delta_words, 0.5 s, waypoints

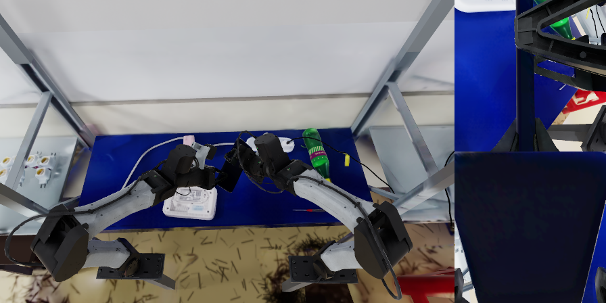R 24 801 429, -62 64 45, 65 74 -16, 97. L -26 803 387, 78 55 31, 63 -62 -48, 10. Camera 972, -1 86 51, 100 1 0

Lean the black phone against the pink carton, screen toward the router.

R right 42 up 34 near 22 tipaway 1 ccw 1 tipright 2 open 1 L left 6 up 2 away 4 tipaway 1 cw 2 tipleft 1 close 9
